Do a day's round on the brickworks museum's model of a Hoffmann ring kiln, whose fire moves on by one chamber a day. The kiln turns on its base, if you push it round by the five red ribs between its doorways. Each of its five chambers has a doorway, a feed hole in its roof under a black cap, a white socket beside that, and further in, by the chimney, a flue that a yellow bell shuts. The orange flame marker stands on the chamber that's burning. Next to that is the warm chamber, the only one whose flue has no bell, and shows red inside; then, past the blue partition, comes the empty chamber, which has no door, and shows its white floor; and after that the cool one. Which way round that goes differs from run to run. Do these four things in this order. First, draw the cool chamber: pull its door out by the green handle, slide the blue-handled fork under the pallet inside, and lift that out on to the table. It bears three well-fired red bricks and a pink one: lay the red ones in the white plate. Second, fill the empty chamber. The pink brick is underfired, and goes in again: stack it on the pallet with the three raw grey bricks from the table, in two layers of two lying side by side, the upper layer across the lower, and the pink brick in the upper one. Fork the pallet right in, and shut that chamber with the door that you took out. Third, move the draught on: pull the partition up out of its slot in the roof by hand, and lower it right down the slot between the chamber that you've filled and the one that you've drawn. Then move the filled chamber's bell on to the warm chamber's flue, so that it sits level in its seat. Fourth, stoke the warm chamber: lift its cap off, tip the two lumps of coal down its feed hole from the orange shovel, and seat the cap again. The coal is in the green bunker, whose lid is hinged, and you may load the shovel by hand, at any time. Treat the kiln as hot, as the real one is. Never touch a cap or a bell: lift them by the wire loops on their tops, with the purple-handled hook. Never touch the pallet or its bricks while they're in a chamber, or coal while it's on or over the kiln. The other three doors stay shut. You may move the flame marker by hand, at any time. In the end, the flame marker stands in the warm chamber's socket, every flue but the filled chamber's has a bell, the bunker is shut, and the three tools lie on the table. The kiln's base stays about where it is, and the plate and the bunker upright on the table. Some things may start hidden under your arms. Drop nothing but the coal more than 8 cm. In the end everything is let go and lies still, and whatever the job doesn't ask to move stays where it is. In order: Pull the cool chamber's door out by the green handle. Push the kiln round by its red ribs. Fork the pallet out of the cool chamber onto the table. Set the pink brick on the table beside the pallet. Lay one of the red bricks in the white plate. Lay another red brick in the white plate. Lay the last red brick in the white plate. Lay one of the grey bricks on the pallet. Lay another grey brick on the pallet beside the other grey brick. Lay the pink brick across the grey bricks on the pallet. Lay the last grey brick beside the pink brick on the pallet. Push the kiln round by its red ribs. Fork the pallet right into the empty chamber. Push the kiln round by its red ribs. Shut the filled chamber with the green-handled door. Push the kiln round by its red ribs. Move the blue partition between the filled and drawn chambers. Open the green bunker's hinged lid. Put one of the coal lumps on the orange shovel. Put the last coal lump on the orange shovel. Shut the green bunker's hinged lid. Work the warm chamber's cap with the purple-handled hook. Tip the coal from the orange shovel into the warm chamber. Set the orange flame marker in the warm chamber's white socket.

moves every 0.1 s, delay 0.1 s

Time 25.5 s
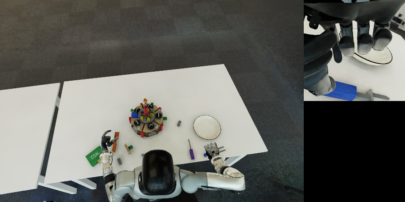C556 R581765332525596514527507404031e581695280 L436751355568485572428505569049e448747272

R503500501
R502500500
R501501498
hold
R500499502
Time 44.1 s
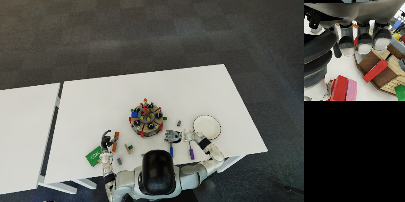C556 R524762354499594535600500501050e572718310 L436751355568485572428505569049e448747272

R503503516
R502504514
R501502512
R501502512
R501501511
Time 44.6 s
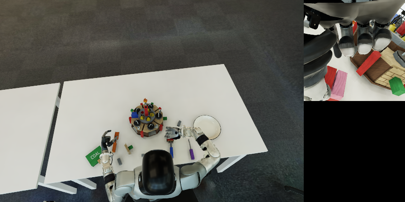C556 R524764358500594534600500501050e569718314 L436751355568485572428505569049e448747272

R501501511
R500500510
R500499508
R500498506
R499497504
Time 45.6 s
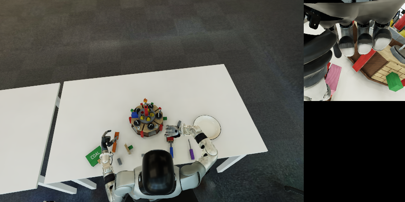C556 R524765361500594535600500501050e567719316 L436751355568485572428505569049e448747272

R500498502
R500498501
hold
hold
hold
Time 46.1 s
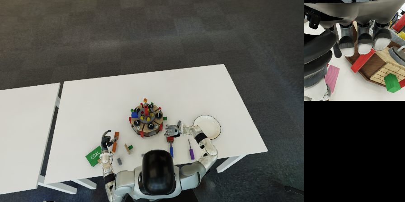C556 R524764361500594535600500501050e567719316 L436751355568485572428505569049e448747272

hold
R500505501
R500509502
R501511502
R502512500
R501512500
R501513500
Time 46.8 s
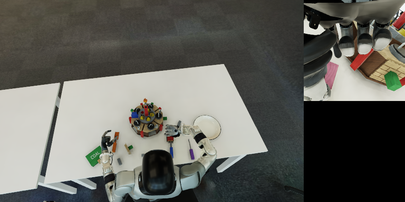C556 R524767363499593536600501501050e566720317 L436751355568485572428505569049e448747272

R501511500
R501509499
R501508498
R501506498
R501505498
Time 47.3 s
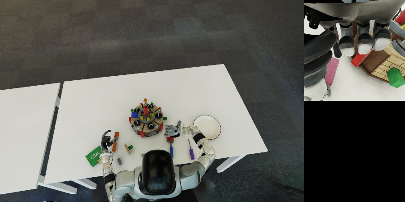C556 R524769363499593536600501500050e565721317 L436751355568485572428505569049e448747272

R500505498499500499460
R500504497499500499460
R500504498499500499466
R501504498499500499466
R501504498499500499466
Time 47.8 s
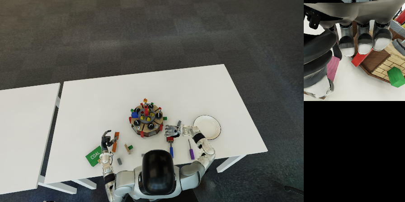C556 R524769363499593536600501501038e565721317 L436751355568485572428505569049e448747272

R501503498
R501503498
R501503498
R500503498
R500503498
R501503498
R501503498
R500503498
R501503498
R501503498
R501503498
R501503498
R501503498
R501491497
R500480497
R501476498498507500490
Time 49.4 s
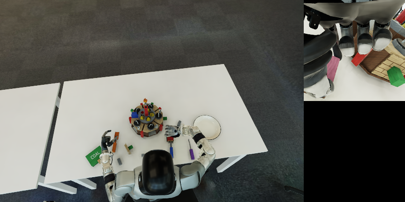C556 R526768362504594534600496499038e566720316 L436751355568485572428505569049e448747272

R496473502501514504490
R497476504502520504490
R500479504502522504490
R501480506503522504490
R504482506503522503490
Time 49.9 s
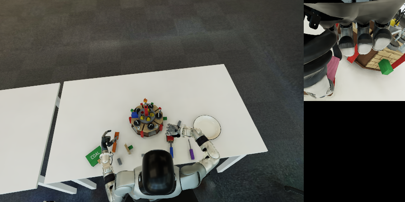C556 R527763362512594531596496473038e570721311 L436751355568485572428505569049e448747272

R506484506504522503490
R507485506504523503490
R509488507504523503490
R510489508504523502490
R512491508504523502490
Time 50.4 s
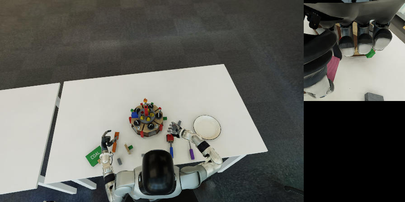C556 R532762363523594525580496440038e572724306 L436751355568485572428505569049e448747272

R512492507504523502490
R512495506504523502490
R513497507504523501490
R514499508504523500490
R514500508504523500490
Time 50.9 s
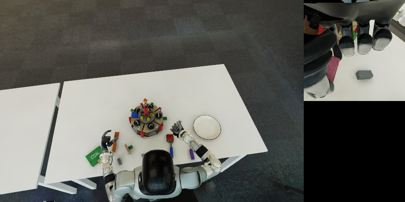C556 R537764363530594515555496416038e570729303 L436751355568485572428505569049e448747272

R514502507504523500490
R514503506505523499490
R512505506504523499490
R512508505504523499490
R510511504503523499490
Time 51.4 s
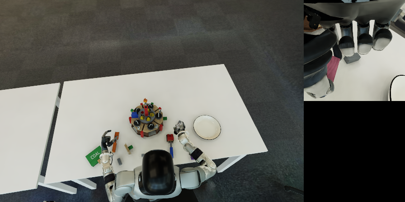C556 R540768365533594507527497404038e566735302 L436751355568485572428505569049e448747272

R509511503503521498490
R508506503503516498490
R506504503503510498490
R504503504503507498490
R502504503503506499490
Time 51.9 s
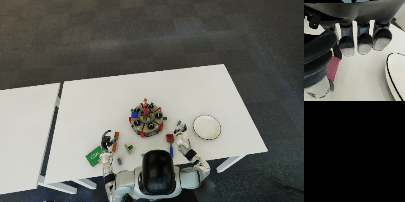C556 R542773365535594499504497400038e560739303 L436751355568485572428505569049e448747272

R502503503503505499490
R502499504504502499490
R502497503503500499490
R500498503503499499490
R500500503503499499490
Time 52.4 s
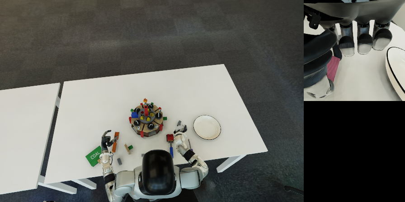C556 R543775365535594498500497400038e558741303 L436751355568485572428505569049e448747272

R500501503503500499490
R500501503
R500499503
R500498502
hold
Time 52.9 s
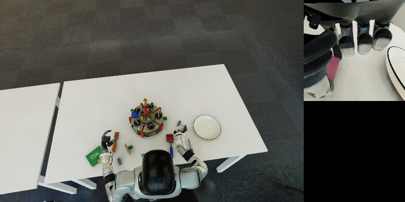C556 R543776365535594499499499400038e558741303 L436751355568485572428505569049e448747272

hold
hold
hold
hold
hold
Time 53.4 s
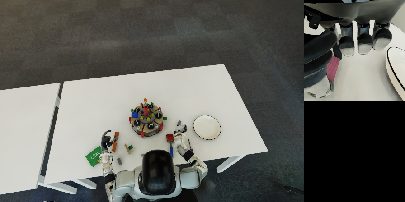C556 R543776365536593499499499400038e558741303 L436751355568485572428505569049e448747272

hold
R499499500500499500519
R500500500500499500519
R500500500500500500515
R500500500500500500505
hold
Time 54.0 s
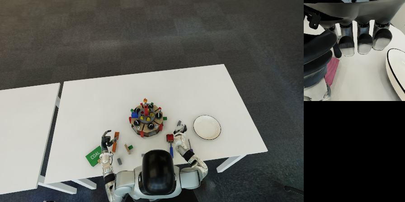C556 R543775366536593500501500400050e558741303 L436751355568485572428505569049e448747272

hold
hold
R498491500
R496481500
R493475500502499505500
R491476499503499510500
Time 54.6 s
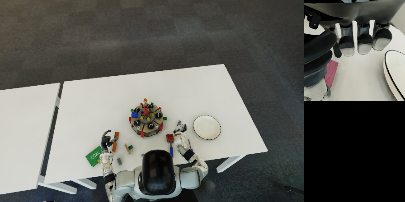C556 R542771365536593500501500400051e559740303 L436751355568485572428505569049e448747272

R488480496504499516493
R487484494504498519493
R484485493505498521493
R482484493506498522494
R480486491506499522493
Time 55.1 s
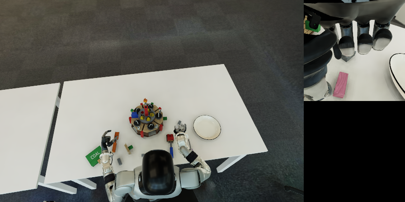C556 R536764362510599505502505400043e561740299 L436751355568485572428505569049e448747272

R480489491506499521495
R486492495504499514500
R488495497504499513500
R488498496504499513500
R488501495503499514500
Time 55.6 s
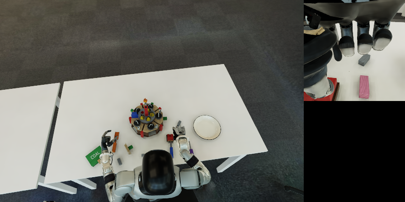C556 R530762359486598511502511401038e561743294 L436751355568485572428505569049e448747272

R492499498503499509500
R495501500502499507500
R495503500502499507500
R495506499502499509500
R495508499502499509500
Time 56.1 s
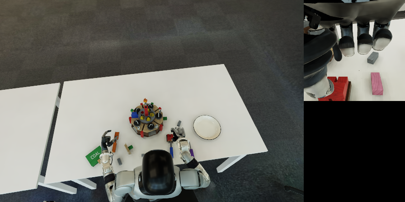C556 R527764358473595515501515401038e560744290 L436751355568485572428505569049e448747272

R495508499502499509500
R497505499501499506500
R499502499500499503500
R499500500
hold
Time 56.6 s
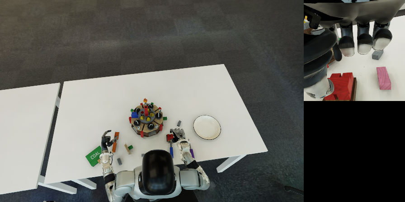C556 R526765358467593516501517401038e559745288 L436751355568485572428505569049e448747272

hold
hold
R499505498500501501500
R499509497
R499511496500502500500
R499510496
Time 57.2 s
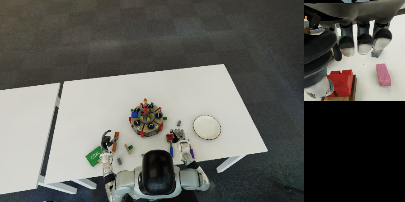C556 R526767357466593516499517401038e559745287 L436751355568485572428505569049e448747272

R498509498
R498509499
R498508499
R498506499
R498506499
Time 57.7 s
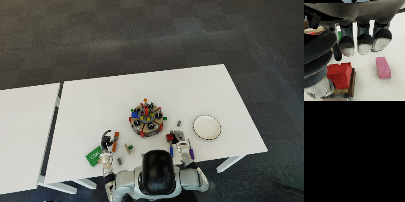C556 R526770357467593517498517401038e558746286 L436751355568485572428505569049e448747272

R498505499
R498503499
R498501498500499500464
R497501498500499500464
R498501498500500500488
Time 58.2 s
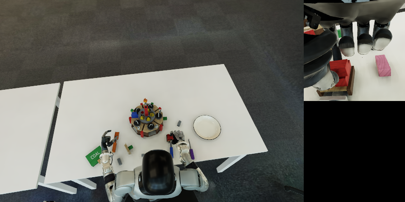C556 R526771357467593516499517401016e558746286 L436751355568485572428505569049e448747272

R498501499500500500488
R499500499500500500488
hold
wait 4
R500488500
R500476500
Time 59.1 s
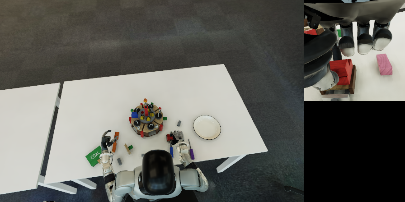C556 R525769356467593515499516401016e558746286 L436751355568485572428505569049e448747272

R513475505500508500490
R527481510501516500490
R538490512501518500490
R541494513502516500490
R543497514501513500490
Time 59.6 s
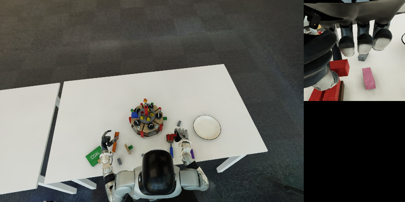C556 R535763360470593522483517403016e559745287 L436751355568485572428505569049e448747272

R532500510500509500490
R532500510500508500490
R535499512501508500490
R542500514500510500490
R532500511500508501490
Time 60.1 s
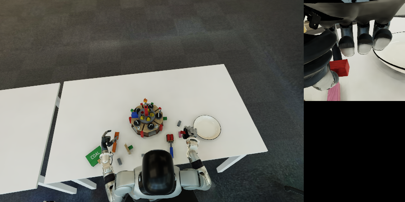C556 R551764364474593525469516406016e562743288 L436751355568485572428505569048e448747272

R532500510501508501490
R537500511501508501490
R543500513501509500490
R533499511501507500490
R533501510501508500490
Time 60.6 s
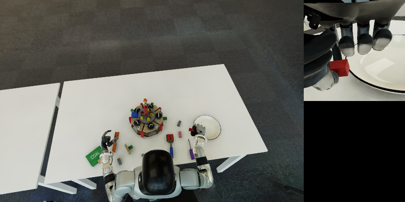C556 R564766369477593527460516410016e564741291 L436751355568485572428505569048e448747272

R537502511501509501490
R544502513501511501490
R534501510501509501490
R534503509501510500490
R537505510501512500490
